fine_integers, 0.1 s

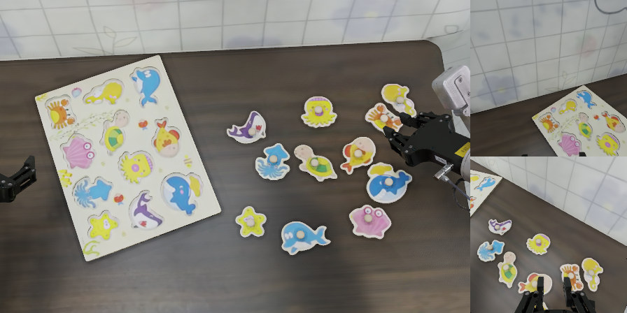R 482 -247 116, 63 46 -62, 58 -81 -1, 26. L 463 318 160, 78 -24 -58, -30 -95 -1, 69. Camera 163 23 978, 32 -3 -95, -8 -100 0
48169,-24681,11552,-24870,-7895,-11936,2630,46264,31776,16015,26508,-4186,13631,6940

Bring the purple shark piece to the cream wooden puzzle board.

49504,-19877,10069,-23750,-10179,-10981,2518,46264,31776,16015,26508,-4186,13631,6940
